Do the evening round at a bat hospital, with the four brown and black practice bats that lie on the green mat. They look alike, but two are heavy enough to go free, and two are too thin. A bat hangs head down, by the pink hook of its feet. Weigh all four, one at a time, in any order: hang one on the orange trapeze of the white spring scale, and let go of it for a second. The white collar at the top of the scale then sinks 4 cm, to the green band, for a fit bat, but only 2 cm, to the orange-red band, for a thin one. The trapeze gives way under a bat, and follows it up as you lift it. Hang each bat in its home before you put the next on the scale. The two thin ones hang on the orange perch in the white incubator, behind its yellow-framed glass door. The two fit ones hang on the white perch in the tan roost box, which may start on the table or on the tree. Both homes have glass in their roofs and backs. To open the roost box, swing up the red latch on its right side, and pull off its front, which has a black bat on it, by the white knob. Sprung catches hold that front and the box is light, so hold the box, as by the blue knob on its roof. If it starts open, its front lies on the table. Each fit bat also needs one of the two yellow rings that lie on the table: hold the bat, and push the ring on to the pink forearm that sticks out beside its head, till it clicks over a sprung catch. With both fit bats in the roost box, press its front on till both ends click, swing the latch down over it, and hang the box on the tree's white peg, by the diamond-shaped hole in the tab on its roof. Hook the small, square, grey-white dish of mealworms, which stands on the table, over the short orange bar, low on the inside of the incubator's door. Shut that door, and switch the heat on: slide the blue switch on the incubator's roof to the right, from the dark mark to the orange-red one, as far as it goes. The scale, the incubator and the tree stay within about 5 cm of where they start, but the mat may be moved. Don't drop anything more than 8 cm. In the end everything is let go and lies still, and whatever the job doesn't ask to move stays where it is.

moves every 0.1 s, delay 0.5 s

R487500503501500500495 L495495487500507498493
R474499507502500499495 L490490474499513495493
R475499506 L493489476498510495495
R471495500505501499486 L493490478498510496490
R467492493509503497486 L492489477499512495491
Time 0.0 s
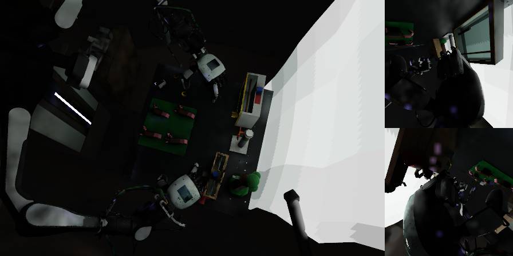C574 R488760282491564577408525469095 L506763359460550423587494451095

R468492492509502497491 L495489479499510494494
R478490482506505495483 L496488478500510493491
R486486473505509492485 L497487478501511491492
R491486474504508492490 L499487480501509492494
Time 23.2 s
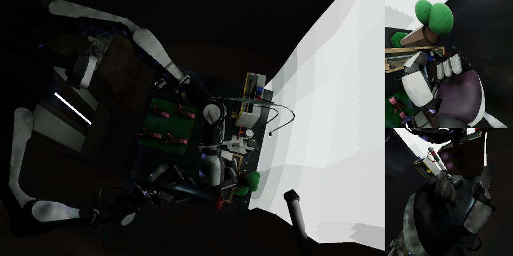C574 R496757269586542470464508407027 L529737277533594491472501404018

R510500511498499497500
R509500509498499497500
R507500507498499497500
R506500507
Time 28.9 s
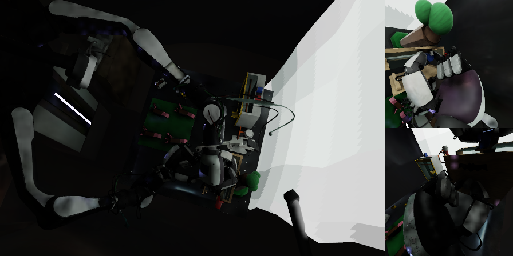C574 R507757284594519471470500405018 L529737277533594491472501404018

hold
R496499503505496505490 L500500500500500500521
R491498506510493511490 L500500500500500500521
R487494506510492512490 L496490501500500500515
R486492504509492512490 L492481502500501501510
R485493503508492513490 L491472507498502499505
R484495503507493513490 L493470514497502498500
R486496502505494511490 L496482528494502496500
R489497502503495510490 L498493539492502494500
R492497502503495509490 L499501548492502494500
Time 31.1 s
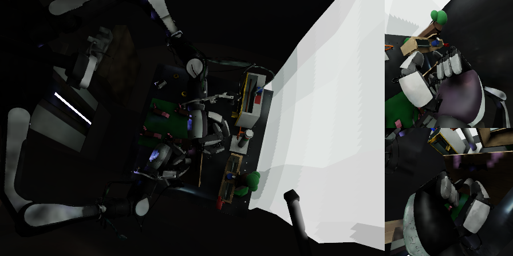C574 R491759293565575510491521403018 L521726305551581470468486406029

R500501497499500506490 L501522524502496498500
R499501497499500506490 L505523523503495499506
R495505497500500510490 L510525523503495497506
R495505496499500511490 L510531525504495498506
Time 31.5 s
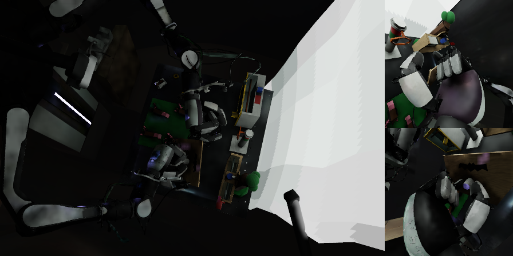C574 R490760292554583513491522403018 L521732315558577472472486405030

R499503497499500507490 L507524518504496499505
R498503498499500506490 L508521520504495499500
R494505498499501510490 L510523523505495497500
R493506498499501512490 L511528528506494497500
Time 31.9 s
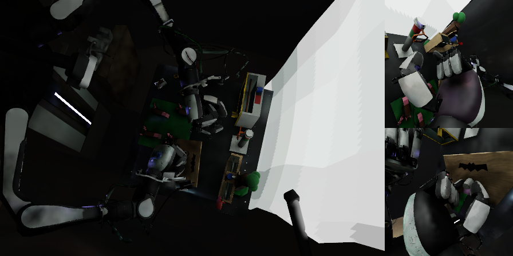C574 R488762292544589514489521403018 L522738323563574476476489403031

R497503499499501507490 L508521521505496498500
R494506499499501509490 L504511511502498501500
R487511499498501516490 L501502503
R485512499497502518490
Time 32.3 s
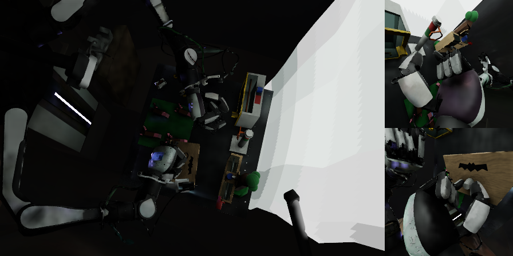C574 R485764291530595513486517402018 L525748331568571484482495402033

R485510499497503517490
R485510499496504517490
R486510498496504516490
R493506499497502509490
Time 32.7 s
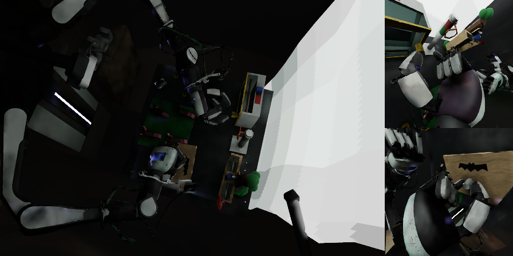C574 R481766291517598512483515403018 L528755338570570491487501401033

R499509501499501503490
R501512501
R500513500500501502490
R500512500
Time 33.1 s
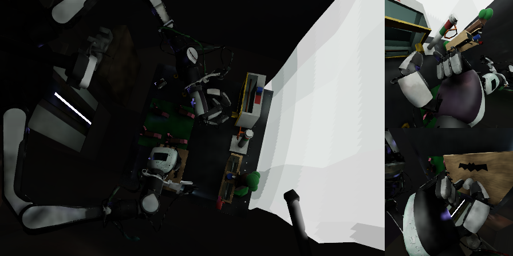C574 R473772289487599507475503403018 L528755338570571491487500401033

R501510500
R501509501
R501508501
R501508500
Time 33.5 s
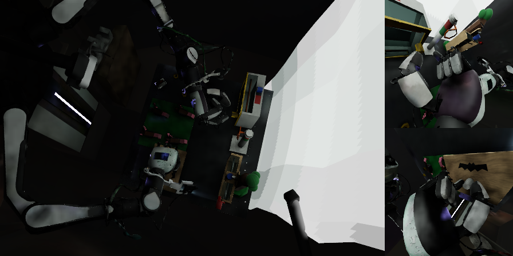C574 R472774289483598506474501403018 L528754338570571491487500401033

R501508500
R501506500500501501519
R501503500499501501519
R501503500499501501516
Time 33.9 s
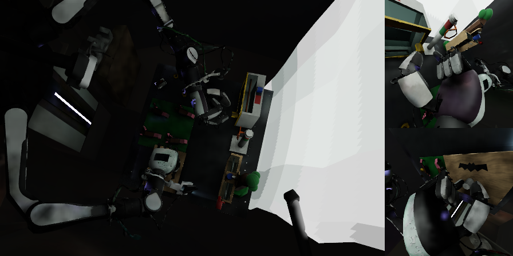C574 R471778289481598505474500403018 L528754338570571491487500401033

R501502500500501500510
R501501500500500500507
R501501500499500500506
R501501500499501500505
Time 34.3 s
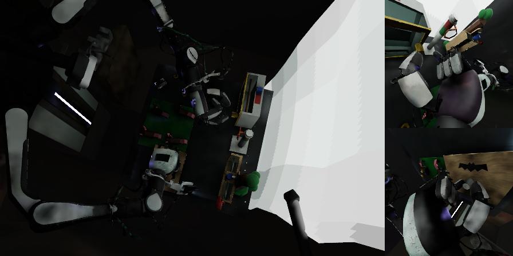C574 R471780289481598506474501403020 L528754338570571491487500401033

R501501500500501500505
R501501500500501501505
R500501500500500501505
R501501499500500500505
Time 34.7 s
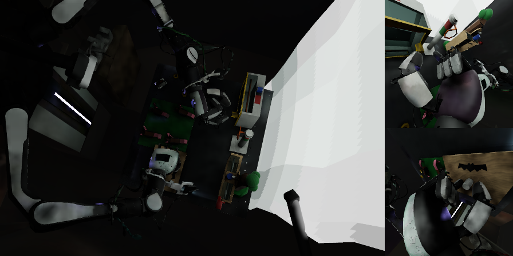C574 R471780289481598506474501403027 L528754338570571491487500401033

R501502500500500500505
R501502499499501500505
hold
hold
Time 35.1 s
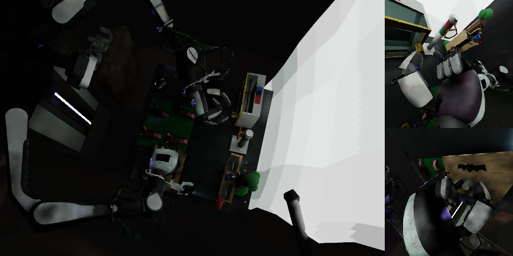C574 R471780289481598506474500404027 L528754338570571491487500401033

hold
hold
hold
hold
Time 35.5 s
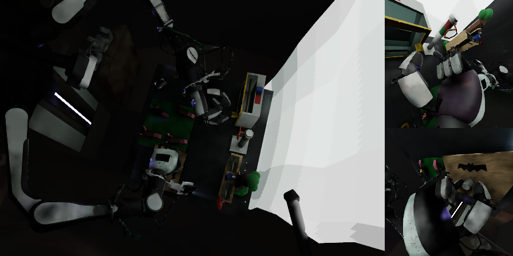C574 R471780289481598506474500403028 L528754338570571491487500401033

hold
R500488500 L507507500
R500477500 L513514499
R500468505501499500506 L515518500
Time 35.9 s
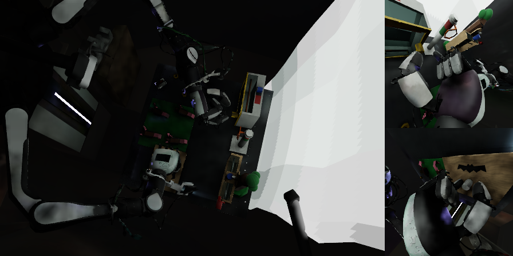C574 R472780289481598505473500404028 L528754338570571491487500401033

R499466509501499500506 L513517497
R496474521501499502509 L509513495
R493483530502498503508 L507511496
R492488536502497504507 L506510496
R491495539502497505508 L504507497501500500466
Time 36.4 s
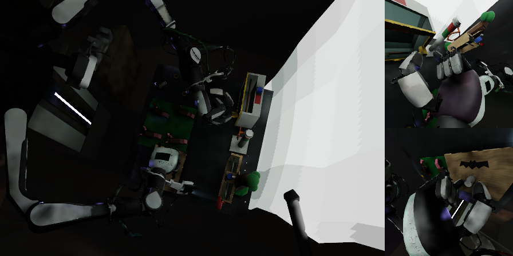C574 R471776290479598505473499404028 L532757339570571491488500401033

R493500541502496504508 L501504498501500500466
R493503539502496505507 L499502498500501500480
R495503528501497503506 L499501500500500500486
R493505522501498502506 L500501501501500500486
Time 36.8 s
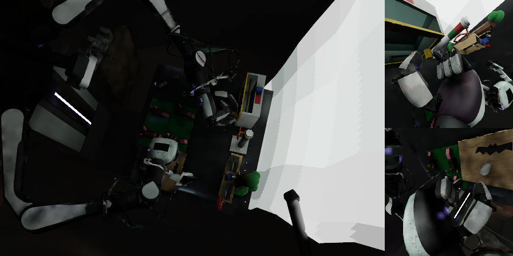C574 R469767298474596507473500404031 L536761338570570491488500401033

R491507518501498503506 L500501500501500500486
R491508515500498504506
R492508514500498503505
R494506512501498502505
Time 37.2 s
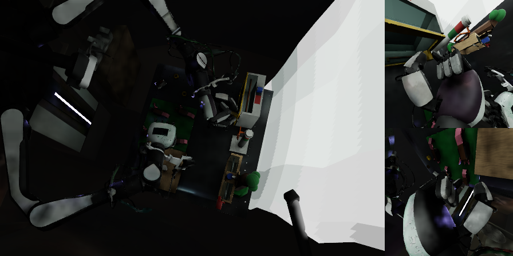C574 R466767311467594508476500403034 L536762337570571490487500401018

R495505510501499502505
R496504508501499502505
R496504507500499502505
R496504507500499501505
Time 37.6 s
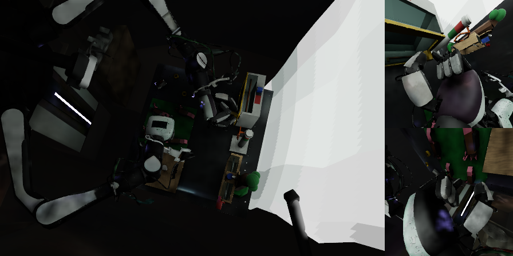C574 R464769317463593508478500403035 L536762337570571490486500401018

R496504507500499501505
R496502505500499501505
R498501503500500501505
R499500502500500500505
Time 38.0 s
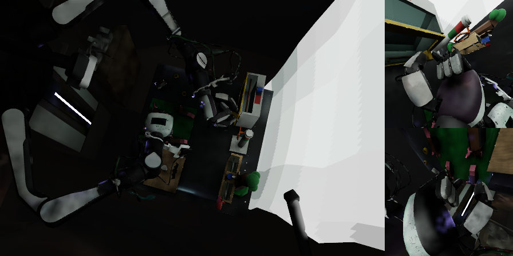C574 R462771320461592509479500402035 L536762337570571490487500401018

R500500501500500500505
hold
hold
hold
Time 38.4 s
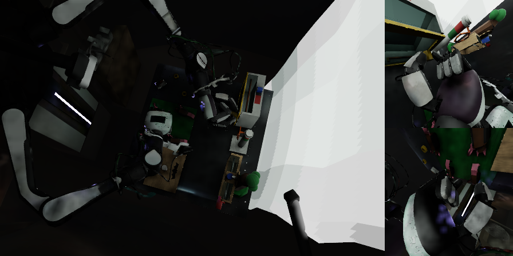C574 R461771322460591508479500402035 L536762337570571491487500401018

R496509501 L497501502500502500490
R492517501 L494500502500505500490
R489521501 L491500503500507500490
R489520502 L491500504500508500490
R490518503 L488500506500510500490
R490517503 L486500508499513500490
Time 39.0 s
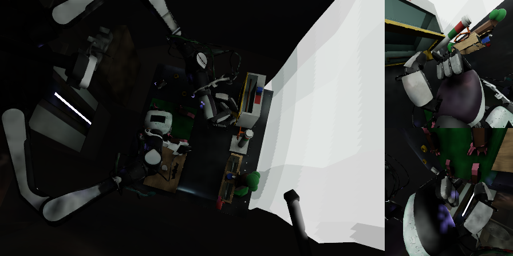C574 R461772322460591509479500402035 L536762337570571490486500401018

R493511502500500501462 L484500510499515500490
R496504501500500501462 L484501512500515500490
R499500501501500500477 L483500514500516500490
R500500501501500500480 L482500514500517501490
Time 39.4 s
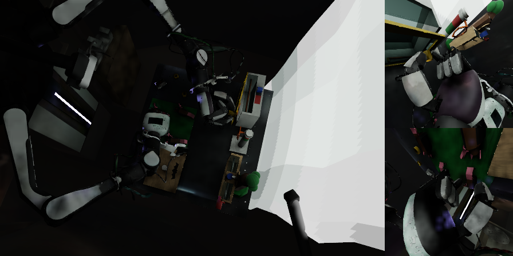C574 R458779322460591508479500402035 L533762338569570485478501403018

R499500501500500500480 L483501516500517501490
R500500501500500500480 L484501517500517501490
L490501511500510501526
L496501505500504501526
